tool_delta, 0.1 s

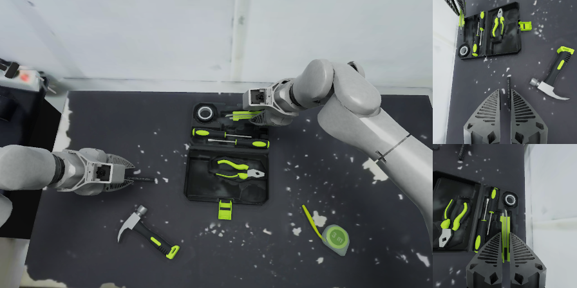R 99 720 374, -28 92 28, -2 -30 95, 19. L -244 724 200, 27 94 22, -7 25 -97, 28. Camera 808, -1 93 37, 100 1 0

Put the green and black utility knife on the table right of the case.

R473490487500500502495 L500500500500500500501
